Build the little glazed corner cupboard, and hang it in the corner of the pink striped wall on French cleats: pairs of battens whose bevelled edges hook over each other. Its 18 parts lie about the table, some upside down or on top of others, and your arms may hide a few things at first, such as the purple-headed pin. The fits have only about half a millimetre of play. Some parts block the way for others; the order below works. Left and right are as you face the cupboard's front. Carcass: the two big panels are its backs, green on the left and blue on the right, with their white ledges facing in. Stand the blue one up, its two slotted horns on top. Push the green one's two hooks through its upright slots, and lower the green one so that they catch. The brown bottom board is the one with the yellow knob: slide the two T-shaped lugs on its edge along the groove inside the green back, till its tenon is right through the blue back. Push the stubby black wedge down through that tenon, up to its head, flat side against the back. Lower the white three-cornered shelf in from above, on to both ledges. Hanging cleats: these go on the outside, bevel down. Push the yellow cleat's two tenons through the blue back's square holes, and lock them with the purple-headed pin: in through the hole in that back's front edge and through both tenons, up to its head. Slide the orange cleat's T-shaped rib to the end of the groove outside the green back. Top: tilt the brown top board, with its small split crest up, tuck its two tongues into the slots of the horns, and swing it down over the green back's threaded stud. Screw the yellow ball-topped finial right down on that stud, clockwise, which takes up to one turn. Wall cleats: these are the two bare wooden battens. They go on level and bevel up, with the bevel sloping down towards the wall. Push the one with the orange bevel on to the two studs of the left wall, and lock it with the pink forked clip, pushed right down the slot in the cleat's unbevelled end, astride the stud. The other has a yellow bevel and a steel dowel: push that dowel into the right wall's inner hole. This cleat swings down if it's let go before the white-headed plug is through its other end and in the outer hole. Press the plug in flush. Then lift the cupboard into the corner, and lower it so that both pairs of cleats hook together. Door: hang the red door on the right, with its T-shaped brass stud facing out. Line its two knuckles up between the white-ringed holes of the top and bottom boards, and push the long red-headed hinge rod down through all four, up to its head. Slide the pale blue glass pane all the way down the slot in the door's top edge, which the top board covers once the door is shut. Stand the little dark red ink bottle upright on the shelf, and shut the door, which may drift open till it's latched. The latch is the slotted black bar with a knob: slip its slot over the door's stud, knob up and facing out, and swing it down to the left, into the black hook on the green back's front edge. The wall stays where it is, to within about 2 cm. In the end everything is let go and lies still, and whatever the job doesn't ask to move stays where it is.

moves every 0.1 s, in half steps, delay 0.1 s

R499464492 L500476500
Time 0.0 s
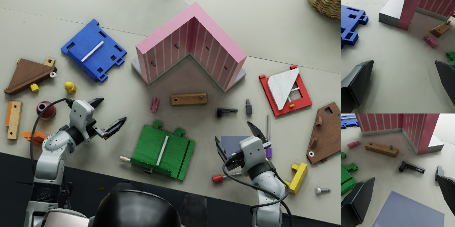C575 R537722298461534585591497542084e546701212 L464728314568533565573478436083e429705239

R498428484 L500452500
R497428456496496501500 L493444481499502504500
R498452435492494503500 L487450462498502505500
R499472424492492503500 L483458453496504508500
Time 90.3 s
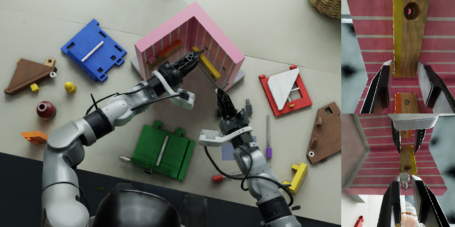C575 R527701317461505592500400506014e559692230 L518700337581501559500600499030e445687281

R494492500
R496496499
hold
hold
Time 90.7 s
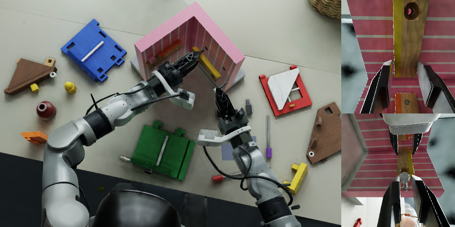C575 R526700317461504592501400505014e559692230 L518700337581501559500600499030e446687282

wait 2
L503500503
L508500504
L506502504
L504502501
hold
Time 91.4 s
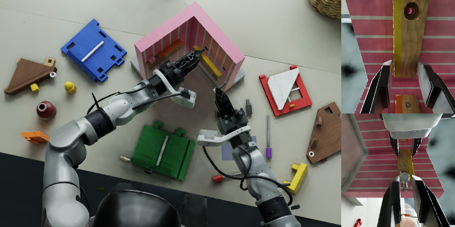C575 R526700317460504592501400505014e559692230 L519700338580501560499600499030e446687282

hold
hold
hold
hold
hold
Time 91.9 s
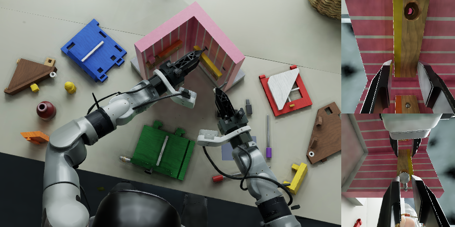C575 R526700317461504592501400505014e559692230 L519700338581501559500600499030e447687282

hold
L500500500
L499502498
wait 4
L501502502
L503502503
L504504505
L506500504
L506498506
L506496506
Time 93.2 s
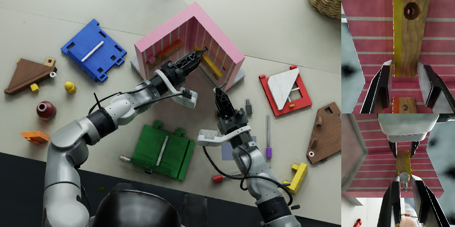C575 R526700317461504592501400505014e559692230 L520701339580501559499600498030e448688282

L506498504
hold
hold
hold
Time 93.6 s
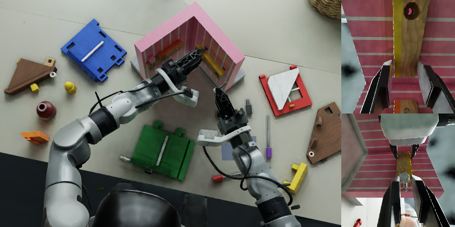C575 R526700317461504592501400505014e559692230 L521700339580501559500600499030e449687282

hold
L503500503
L506498506
L509498507
